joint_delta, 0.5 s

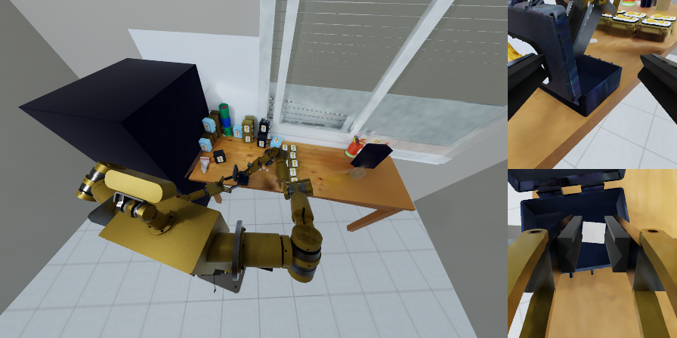R joints -36 79 71 -46 52 87 -72, 524 -38 68, -3 55 -84, 100 7 1, 21. L joints 65 72 -1 -89 59 54 -99, 425 2 87, 74 -63 -22, -65 -76 0, 80. Camera -88 -302 1031, 57 17 -80, 30 -95 0

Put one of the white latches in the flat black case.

R540556522698477422353495 L500500500500500500500501
